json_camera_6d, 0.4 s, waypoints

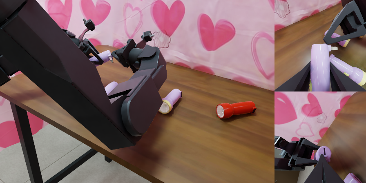R -77 -130 935, -76 -20 62, 42 57 71, 0. L -132 -112 954, 81 40 44, 21 49 -84, 35. Camera 469, 0 -88 -48
{"right": {"position": [-0.077, -0.130, 0.935], "rotation": [0.493, -0.797, 0.348, 0.421, 0.569, 0.706], "gripper": 0.000}, "left": {"position": [-0.132, -0.112, 0.954], "rotation": [0.552, -0.774, -0.311, 0.213, 0.492, -0.844], "gripper": 0.035}}

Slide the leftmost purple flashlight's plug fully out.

{"right": {"position": [-0.057, -0.135, 0.932], "rotation": [0.513, -0.789, 0.337, 0.424, 0.574, 0.700], "gripper": 0.000}, "left": {"position": [-0.128, -0.119, 0.955], "rotation": [0.542, -0.779, -0.315, 0.214, 0.490, -0.845], "gripper": 0.000}}
